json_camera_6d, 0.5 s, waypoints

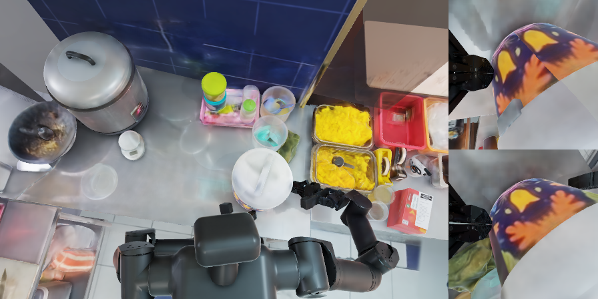R 310 171 1404, -61 -15 78, -7 -97 -24, 0. L 137 297 1354, 56 -25 79, 79 -13 -60, 0. Camera 1452, 1 -31 -95
{"right": {"position": [0.310, 0.171, 1.404], "rotation": [-0.792, 0.202, -0.576, -0.071, -0.968, -0.242], "gripper": 0.000}, "left": {"position": [0.137, 0.297, 1.354], "rotation": [-0.247, -0.961, -0.124, 0.791, -0.126, -0.599], "gripper": 0.000}}

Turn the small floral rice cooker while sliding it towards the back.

{"right": {"position": [0.289, 0.184, 1.386], "rotation": [-0.793, 0.119, -0.598, 0.016, -0.976, -0.216], "gripper": 0.000}, "left": {"position": [0.112, 0.276, 1.350], "rotation": [-0.185, -0.956, -0.228, 0.826, -0.026, -0.563], "gripper": 0.000}}
